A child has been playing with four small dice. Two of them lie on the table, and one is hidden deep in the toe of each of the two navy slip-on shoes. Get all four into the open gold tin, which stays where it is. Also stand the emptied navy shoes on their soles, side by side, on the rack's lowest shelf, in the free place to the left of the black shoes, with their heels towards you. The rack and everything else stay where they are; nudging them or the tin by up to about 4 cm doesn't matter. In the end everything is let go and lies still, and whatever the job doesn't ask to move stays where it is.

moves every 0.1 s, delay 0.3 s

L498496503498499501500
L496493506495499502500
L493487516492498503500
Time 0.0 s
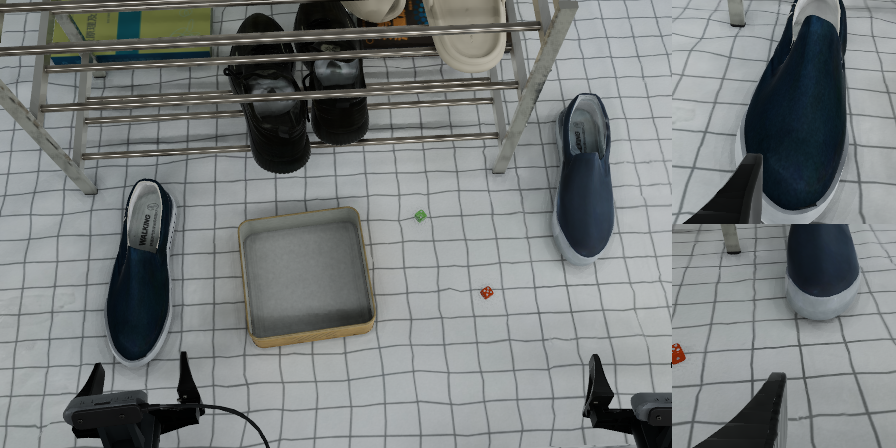C569 R596725291501541591600502498100 L439726291491542590599498511100

L490479525492498505500
L488479536493498506500
L487481543494499506500
L487487551495501506500
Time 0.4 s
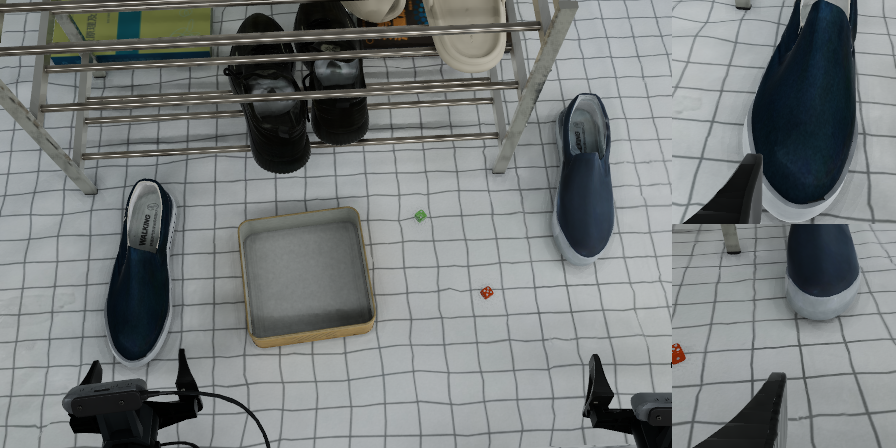C569 R596725291501541591600502498100 L438725293488552585599502513100

L487490557496502505500
L488493552498502504500
L489495545499502504500
L493496528501502503500
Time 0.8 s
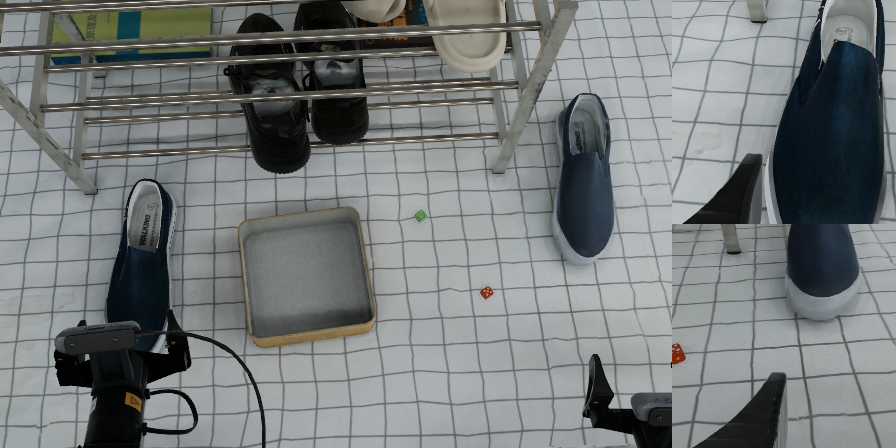C569 R596725291501541591600502498100 L433722307484560579599509513100

L497496516
L499497508
L499495506
L499495505
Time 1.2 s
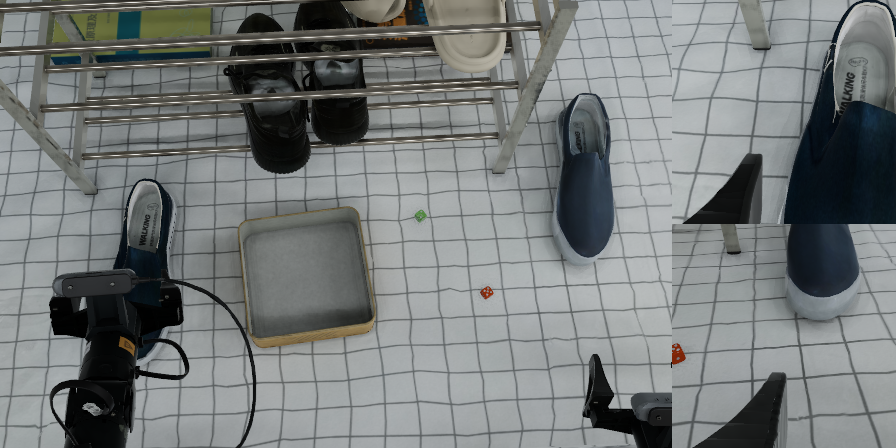C569 R596725291501541591600502498100 L431722317484562577599512511100

L499495505
L499496504
L500497503
hold
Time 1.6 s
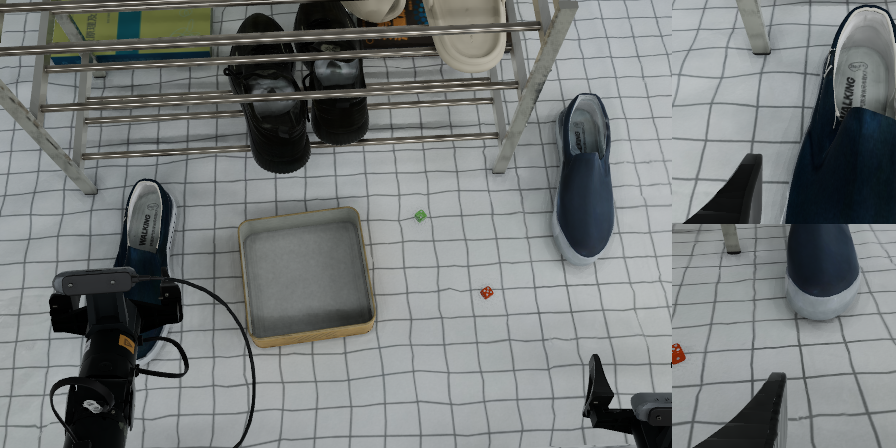C569 R596725291501541591600502498100 L431721318484560578599512511100

hold
hold
hold
L500506505500502501500
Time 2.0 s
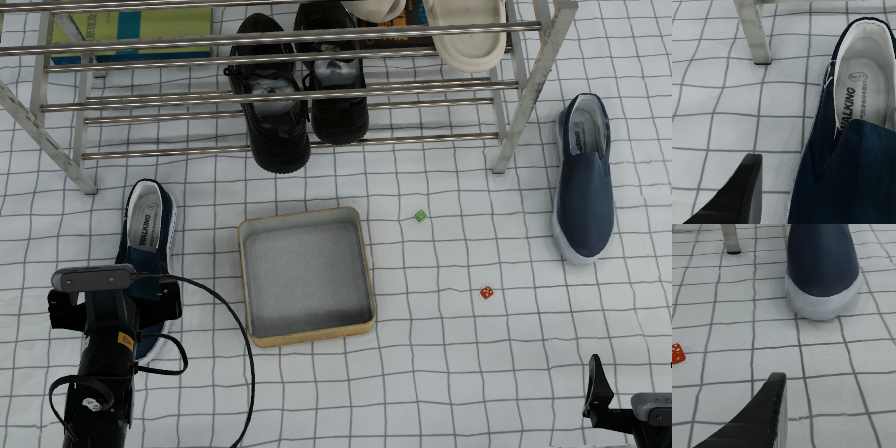C569 R596725291501541591600502498100 L431720319484560579599513510100

L500512509501503502500
L500522518502507501500
L500531523503509499500
L502535525503511493500
L503535524503511489500
L504527518501507489500
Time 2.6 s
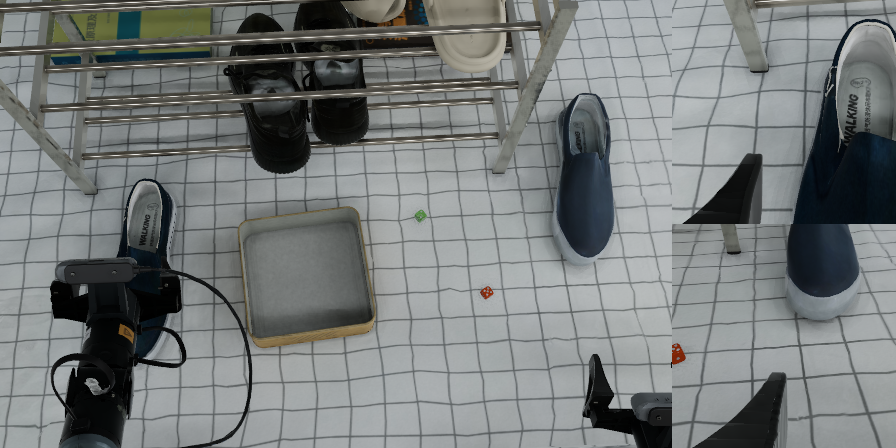C569 R596725291501541591600502498100 L430727325488559580599515505100

L504521514499505492500
L501516512497502495500
L500516510496501496500
L500513507496500497500
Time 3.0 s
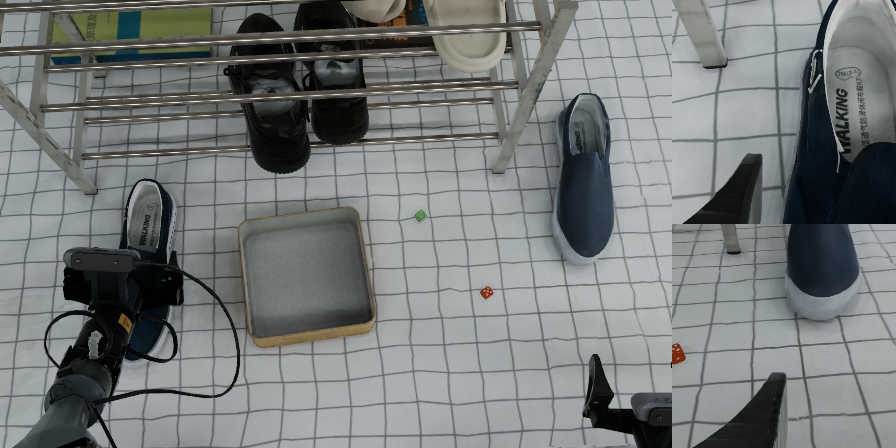C569 R596725291501541591600502498100 L431738331502559580600505494100

L500511505497500498500
L500506502
L500503500
hold
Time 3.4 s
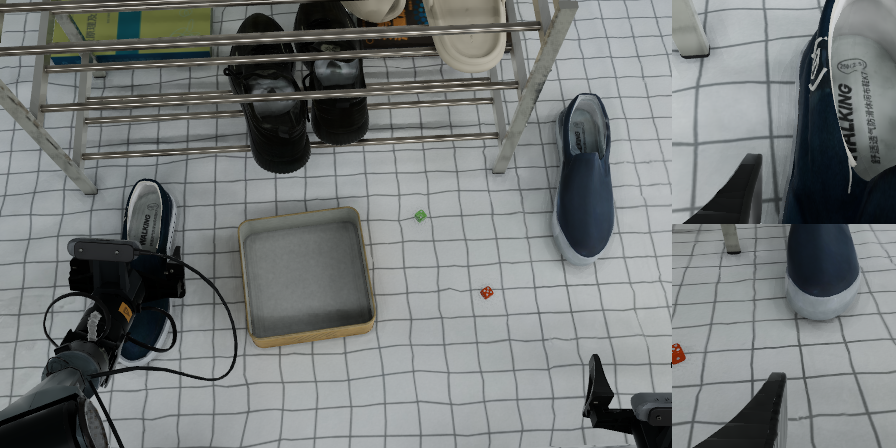C569 R596725291501541591600502498100 L431742334504562578600502493100

hold
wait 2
L500500500500499500460
L500500500500499500460
L500500500500500500467
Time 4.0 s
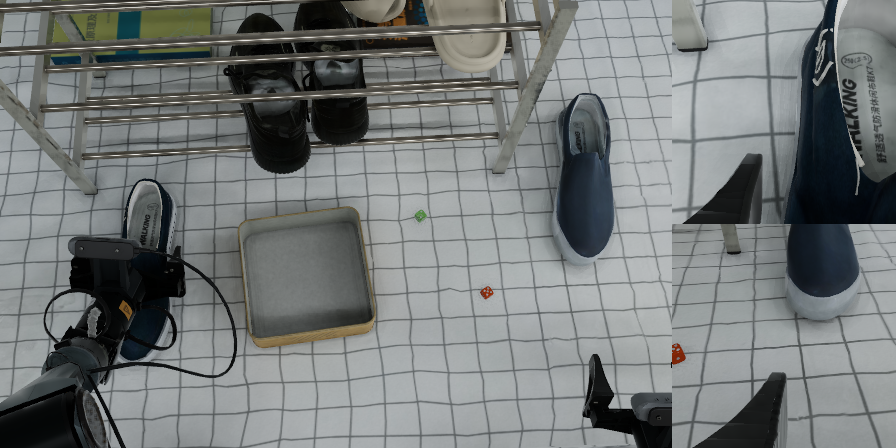C569 R596725291501541591600502498100 L431743334505563577600501493100

L501500500500500500480
L501500499500500500480
L501500499500500500480
hold
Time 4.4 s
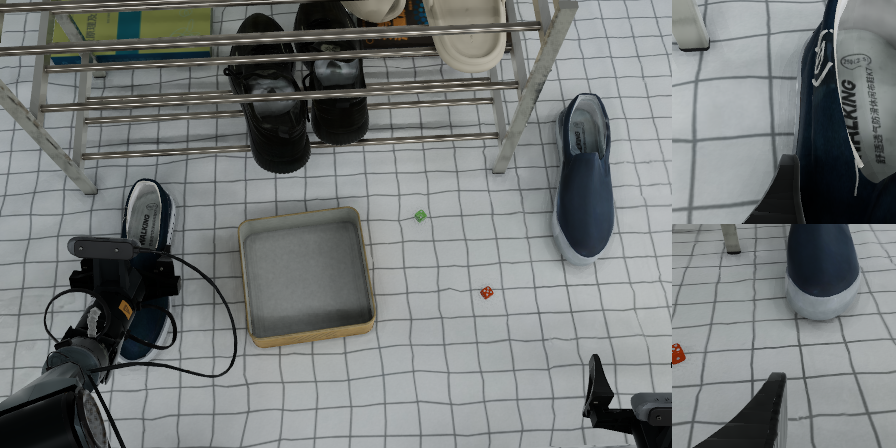C569 R596725291501541591600502498100 L431743335504563578600501494073

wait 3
L509495497497504504490
L517489495494508508490
L527477491492513518490
L532465490492516526490
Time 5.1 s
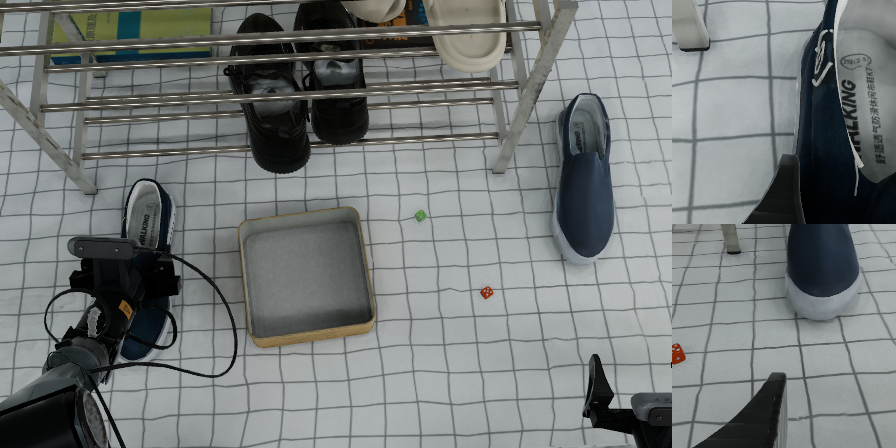C569 R596725291501541591600502498100 L431743334504564577600501493073

L531458490496516531490
L527455491500513532490
L524457491505511533490
L521458493510509532490
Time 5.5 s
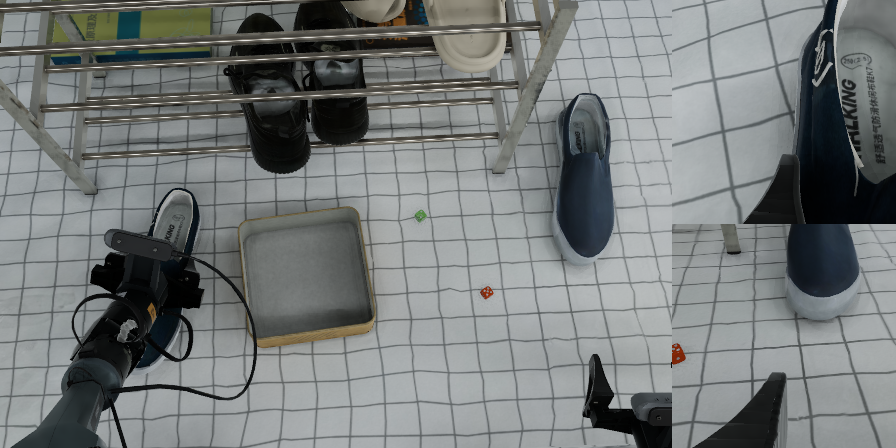C569 R596725291501541591600502498100 L443737329502573568594523474073

L519458496516509532490
L520458498520510531490
L520462496521510531490
L520465494522511532490
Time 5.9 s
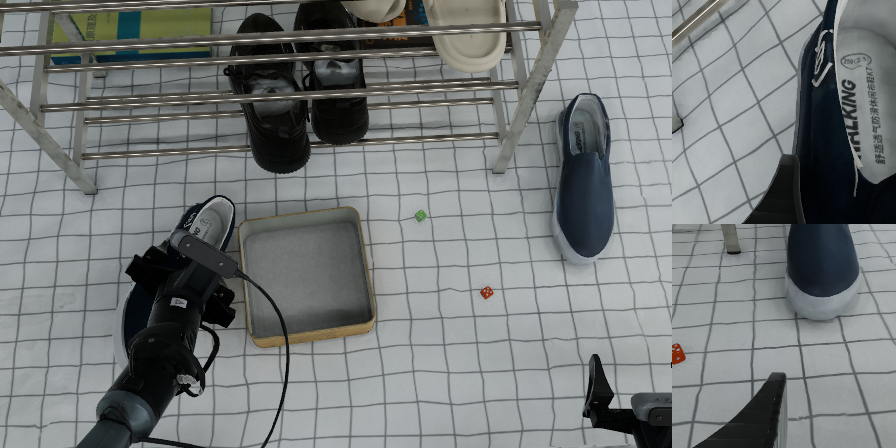C569 R596725291501541591600502498100 L454727325490568573574554460073

L515470496519509528490
L511475498517508523490
L503480502512503515490
L498483504509500508490
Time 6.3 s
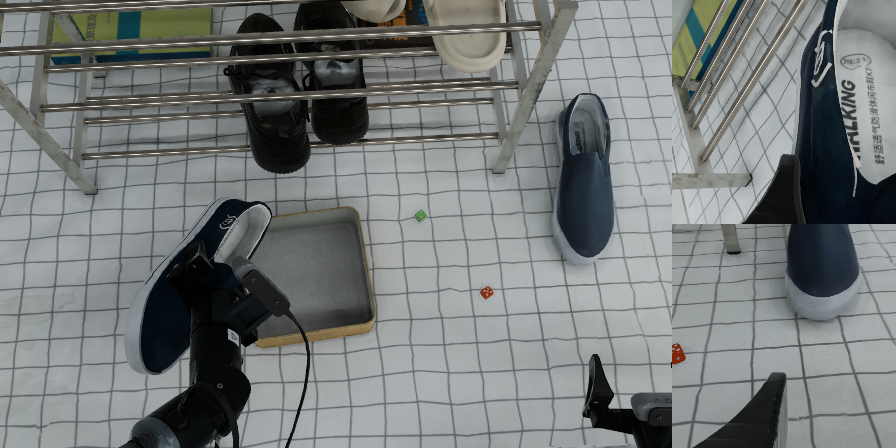C569 R596725291501541591600502498100 L464719322484550585546580462073

L495484505507498504490
L495485505507498503490
L495486506507498503490
L494486506506498503490
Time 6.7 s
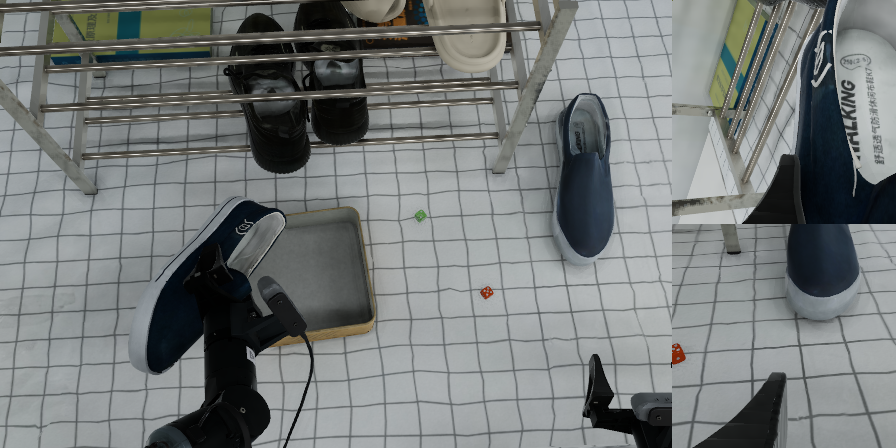C569 R596725291501541591600502498100 L466718321484544589536586464073

L495488505505498503490
L497492503503499502490
L498494502
L500496502
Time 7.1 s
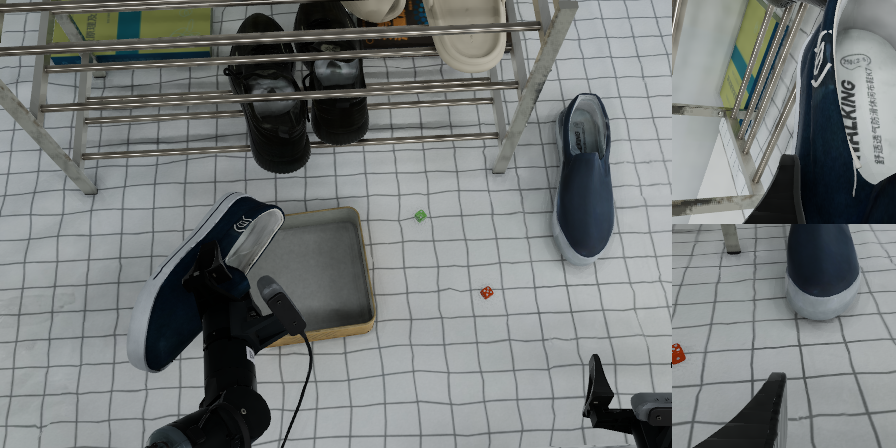C569 R596725291501541591600502498100 L465716321483540590535588467073

L501497501
L501498501
hold
hold
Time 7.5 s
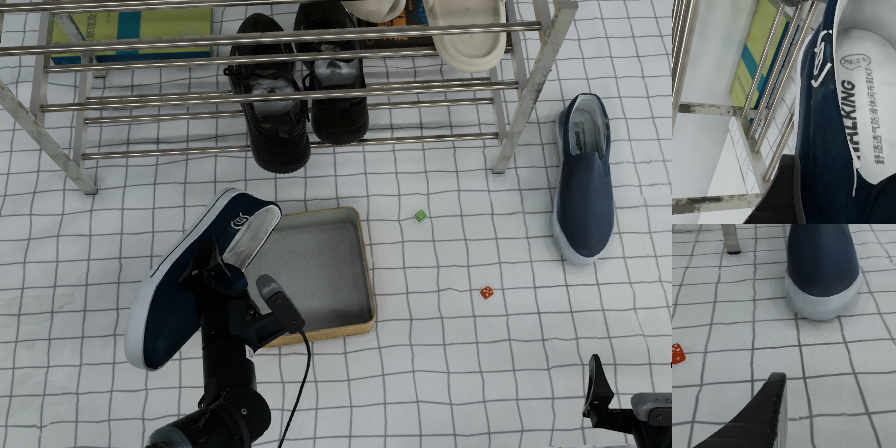C569 R596725291501541591600502498100 L465714322482539591534589469073

hold
L503500499501502504490
L507501497502504509490
L512502495502508518490
L516505493502511526490
L516509493500512531490
L514511493499512533490
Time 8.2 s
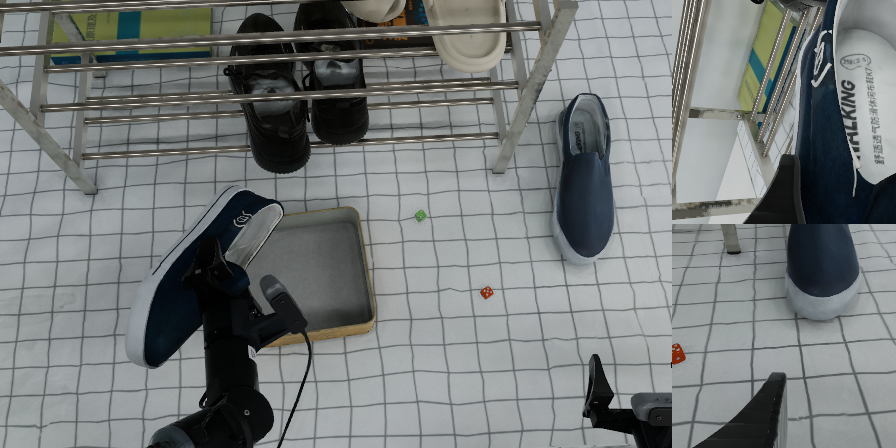C569 R596725291501541591600502498100 L467713322483535592527592470073

L512513494497511533490
L510514495495511533490
L509514496494511533490
L509514497494510533490
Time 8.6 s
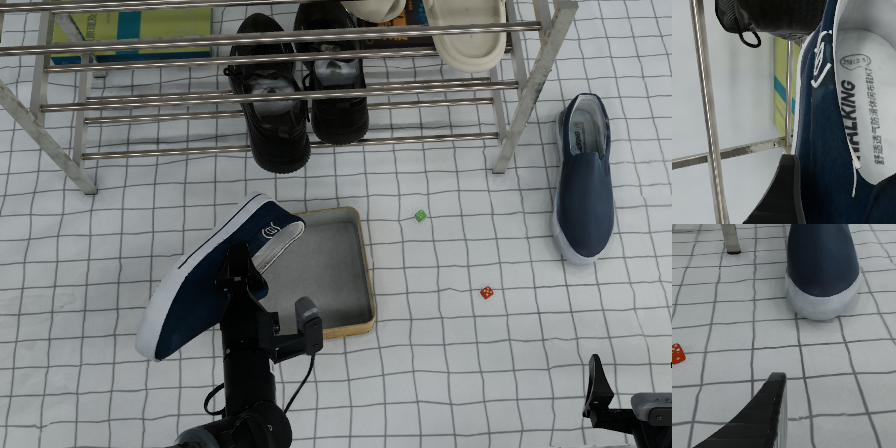C569 R596725291501541591600502498100 L473716320485530594491594469073

L510512499495510533490
L511511501495510533490
L512508503495510533490
L513506503496510533490
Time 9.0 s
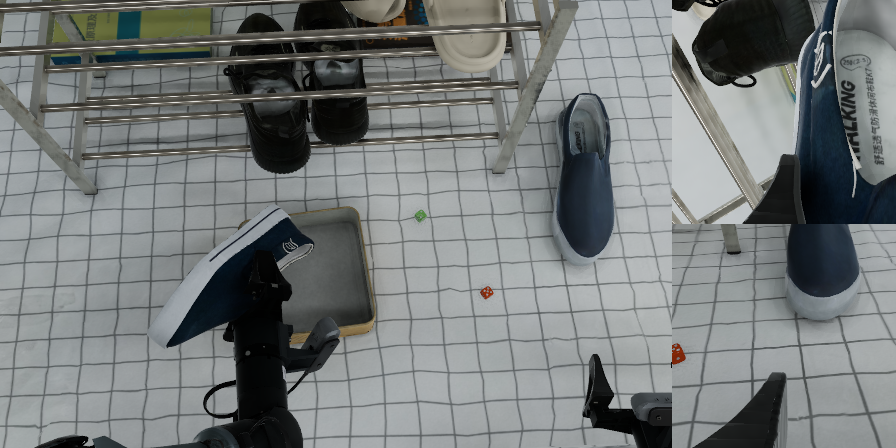C569 R596725291501541591600502498100 L477720319486531594454582466073

L515503504496511533490
L515501504497511533490
L516498504497511533490
L518497504498512532490
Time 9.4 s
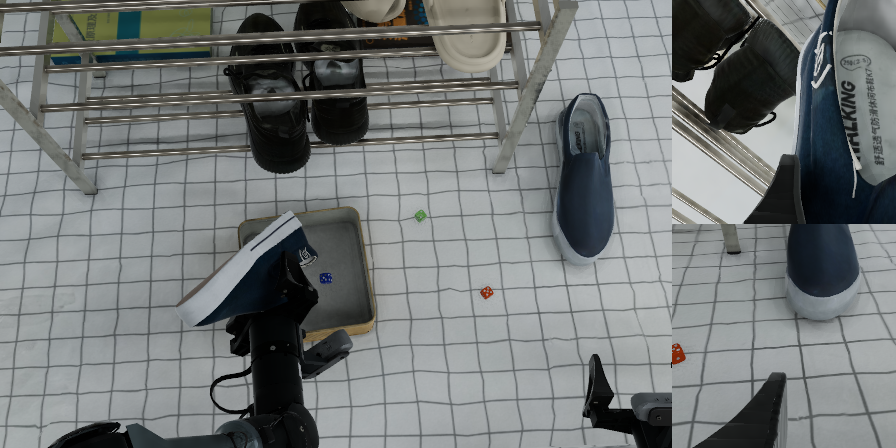C569 R596725291501541591600502498100 L482722321487531594425559470073

L518497503498512532490
L518498503498512532490
L519498502498512533490
L520499502498512533490
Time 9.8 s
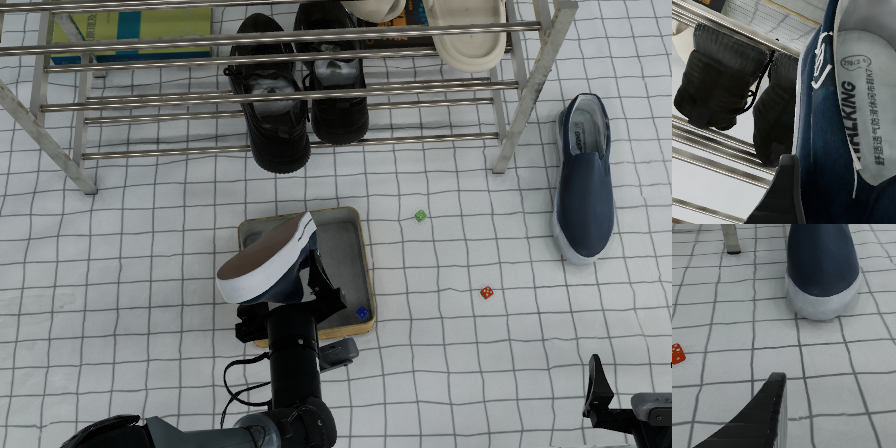C569 R596725291501541591600502498100 L488721323490529595406528481073

L517500501498510527490
L513501500499508522490
L507502499499504513490
L503502498500502506490
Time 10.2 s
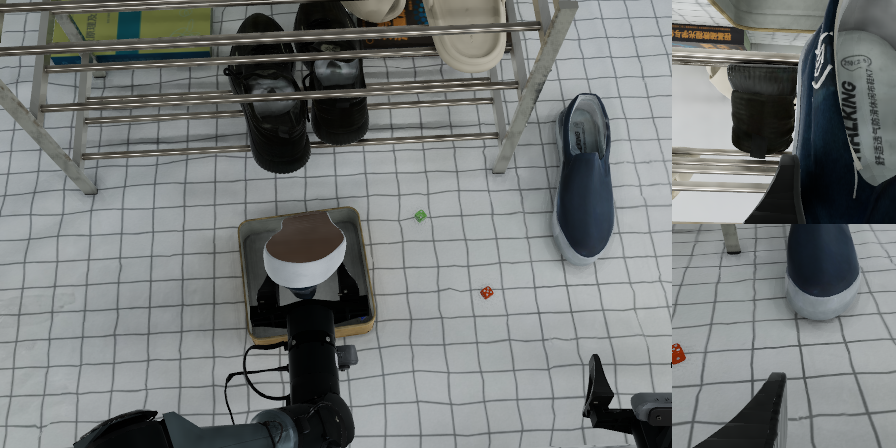C569 R596725291501541591600502498100 L494721324493528596400493495073

L501501498
L499502498
L499502498
L499502498
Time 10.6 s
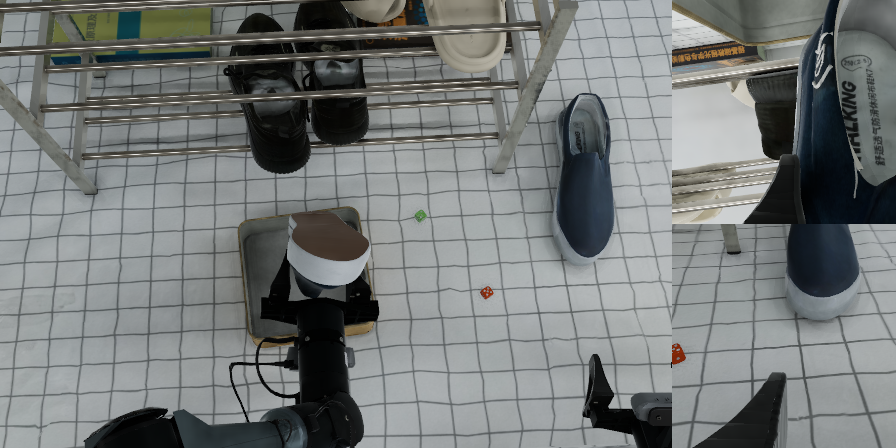C569 R596725291501541591600502498100 L496721324494528596401483499073

L499501498
L499501499
L499502499
L499502499
hold
